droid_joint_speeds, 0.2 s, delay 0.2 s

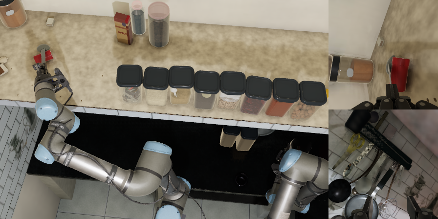R joints 85 -38 135 -288 -92 -36, 538 -236 451, 97 -13 23, -24 -80 56, 50. L joints -4 -105 -54 -53 42 102, 378 967 961, 79 49 -37, -18 -39 -90, 2. Camera -325 240 2228, 45 12 -89, 27 -96 0

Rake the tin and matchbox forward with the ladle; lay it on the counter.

[0.00, 0.00, 0.00, 0.00, 0.00, 0.00, 0.42, 0.08, 0.14, -0.16, -0.06, -0.11, 0.12, 1.00]
